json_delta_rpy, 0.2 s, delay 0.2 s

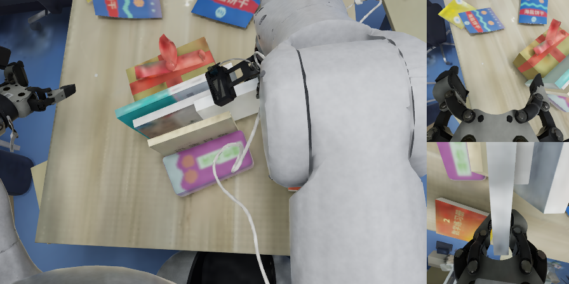R 476 -94 136, -11 28 -95, 92 39 1, 23. L 459 338 236, 78 -24 -58, -28 -96 2, 121. Camera 191 -176 842, 22 23 -95, 9 -97 -21

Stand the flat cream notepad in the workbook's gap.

{"right": {"position": {"x": -0.8, "y": 1.2, "z": -9.0}, "grip": 0.00}}
